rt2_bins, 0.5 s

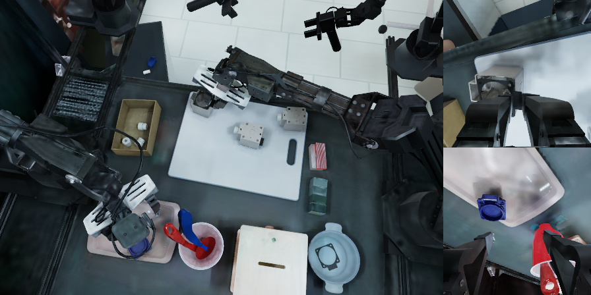R 120 -210 110, 28 30 -91, -73 68 0, 60. L -235 -110 59, -10 -24 -96, 26 93 -26, 6. Camera 153 -24 769, -34 -5 -94, -15 99 0

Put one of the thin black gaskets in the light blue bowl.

0 26 149 136 137 132 186 0 143 164 153 135 125 129 255
